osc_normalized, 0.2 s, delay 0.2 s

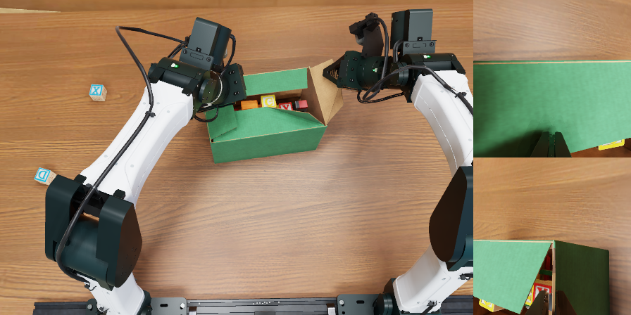R 461 -148 173, 43 59 -69, 16 -80 -58, 3. L 427 51 168, 40 -31 -86, 8 -93 37, 0. Camera 37 37 882, 33 1 -94, -2 -100 -1

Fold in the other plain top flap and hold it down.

[0.000, 0.000, 0.000, 0.000, 0.000, 0.000, 1.00, 0.078, -0.078, 0.010, 0.000, 0.000, 0.000, 1.00]
